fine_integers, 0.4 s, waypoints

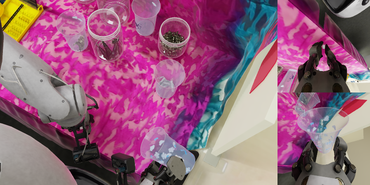R 264 -206 113, 99 -11 -12, 3 -61 79, 68. L 233 71 13, 0 -1 -100, -67 74 0, 5. Camera 136 -182 946, 28 15 -95, 48 -88 0
26412,-20640,11345,18037,7681,15114,6838,23347,7095,1305,11267,-29284,67,537

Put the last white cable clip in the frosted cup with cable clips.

26409,-20637,11352,18045,7670,15111,2808,23321,6742,7018,12074,-28597,81,0
